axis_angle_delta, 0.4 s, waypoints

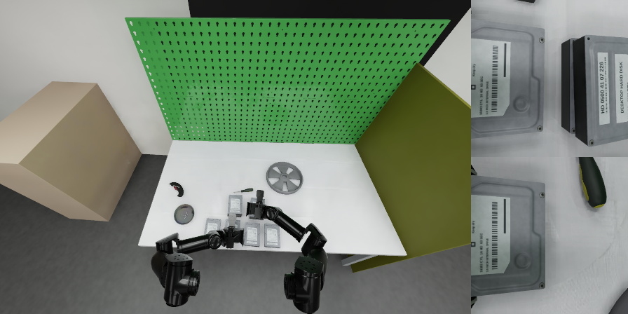R 486 -112 27, 42 -4 -91, -9 -100 0, 101. L 328 57 5, 42 -2 -91, -4 -100 0, 107. Camera -51 15 1299, 62 3 -79, 4 -100 0

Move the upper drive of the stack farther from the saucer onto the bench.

right position: 0.0 -0.2 0.4; rotation: -0.47 -0.88 0.08 0.4; gripper: 7.0
left position: -0.2 0.1 1.2; rotation: 0.39 0.92 0.04 0.6; gripper: 10.8
